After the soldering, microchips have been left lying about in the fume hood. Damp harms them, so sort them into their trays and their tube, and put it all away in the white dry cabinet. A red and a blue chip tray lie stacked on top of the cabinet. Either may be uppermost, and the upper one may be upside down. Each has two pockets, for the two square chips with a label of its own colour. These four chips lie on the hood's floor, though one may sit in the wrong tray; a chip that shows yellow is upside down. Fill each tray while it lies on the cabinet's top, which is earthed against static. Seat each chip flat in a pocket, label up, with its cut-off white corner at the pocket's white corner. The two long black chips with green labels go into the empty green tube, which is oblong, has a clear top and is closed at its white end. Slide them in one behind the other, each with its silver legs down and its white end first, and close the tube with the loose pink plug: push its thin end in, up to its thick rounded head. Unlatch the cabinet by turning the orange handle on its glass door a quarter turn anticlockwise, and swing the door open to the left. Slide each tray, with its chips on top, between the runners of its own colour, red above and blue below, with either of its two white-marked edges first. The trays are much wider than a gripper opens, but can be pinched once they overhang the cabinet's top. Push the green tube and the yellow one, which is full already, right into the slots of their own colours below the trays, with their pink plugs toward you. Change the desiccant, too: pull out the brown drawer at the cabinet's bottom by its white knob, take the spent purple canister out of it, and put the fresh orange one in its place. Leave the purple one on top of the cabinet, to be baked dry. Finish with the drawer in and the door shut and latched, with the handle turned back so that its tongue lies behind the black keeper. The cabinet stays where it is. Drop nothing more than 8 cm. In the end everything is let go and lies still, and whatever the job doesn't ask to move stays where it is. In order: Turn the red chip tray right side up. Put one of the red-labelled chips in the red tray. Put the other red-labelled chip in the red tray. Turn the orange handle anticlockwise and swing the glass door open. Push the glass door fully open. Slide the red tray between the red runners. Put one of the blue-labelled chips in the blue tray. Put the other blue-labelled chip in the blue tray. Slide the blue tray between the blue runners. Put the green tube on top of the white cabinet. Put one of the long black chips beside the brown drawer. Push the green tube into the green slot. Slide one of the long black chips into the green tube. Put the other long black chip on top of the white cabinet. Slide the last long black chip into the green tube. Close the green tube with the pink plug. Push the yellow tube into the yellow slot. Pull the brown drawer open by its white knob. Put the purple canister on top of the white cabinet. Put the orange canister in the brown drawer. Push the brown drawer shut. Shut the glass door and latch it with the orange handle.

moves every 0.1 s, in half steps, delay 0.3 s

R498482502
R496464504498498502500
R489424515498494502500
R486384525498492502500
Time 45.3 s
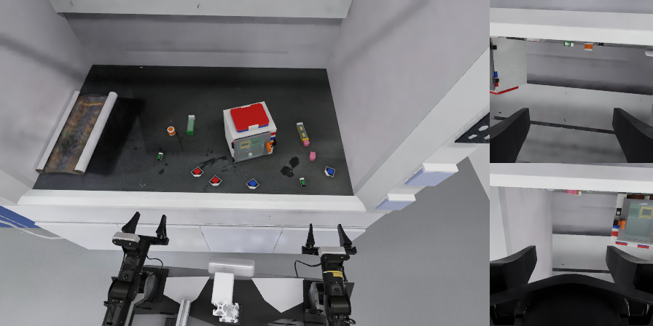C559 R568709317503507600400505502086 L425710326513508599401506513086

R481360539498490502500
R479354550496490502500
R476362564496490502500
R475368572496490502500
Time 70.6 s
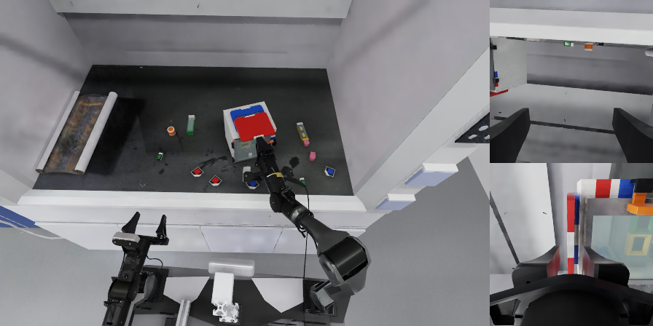C559 R514684384471499596500600501028 L425710326513508599401506513086

R495502518
R493504517
R493504517
R493502515
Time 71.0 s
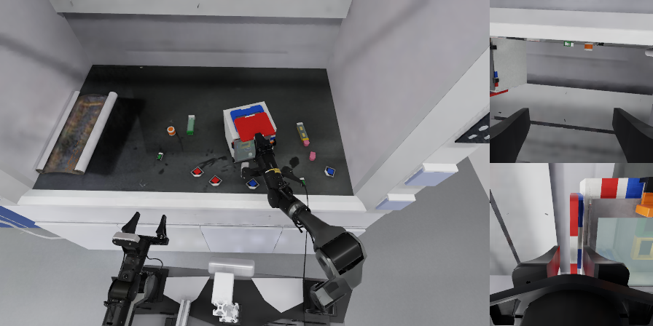C559 R513683388472498596499600502028 L425710326513508599401506513086

R495502510
R495502508
R495500510
R496500506
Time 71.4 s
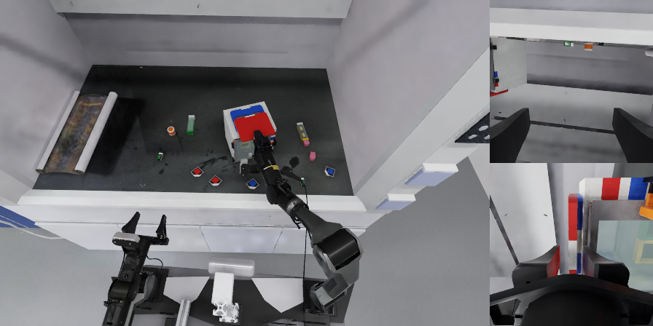C559 R512683390472499596499600501028 L425710326513508599401506513086

hold
hold
hold
hold
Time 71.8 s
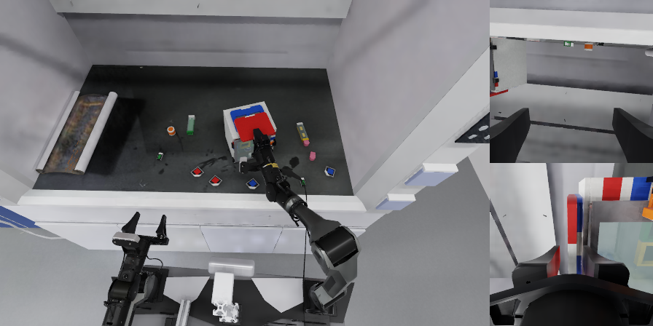C559 R512684392472499596499600501028 L425710326513508599401506513086

hold
hold
hold
R498500498498498498472
R500500498498498500472
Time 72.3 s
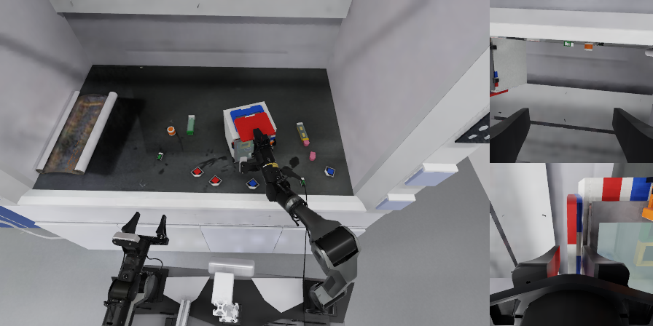C559 R511684392472499596499600500028 L425710326513508599401506513086

R500496498500500500487
R502500498500500500492
R502500498500500500492
R502500498500500500492
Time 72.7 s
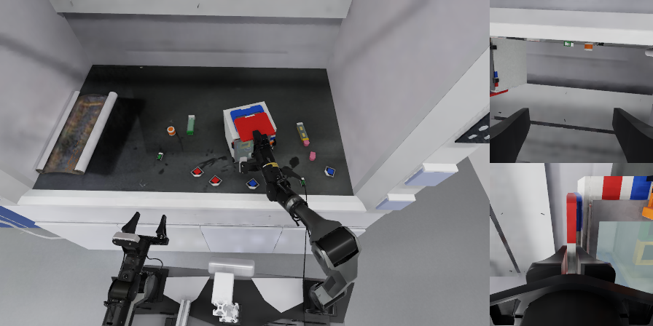C559 R511684392471500596500600500009 L425710326513508599401506513086

R500500498
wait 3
R502484500502500502492
R502468500504502502492
R504442500
R504416500
R504394500506500504492
R504386498508500503492
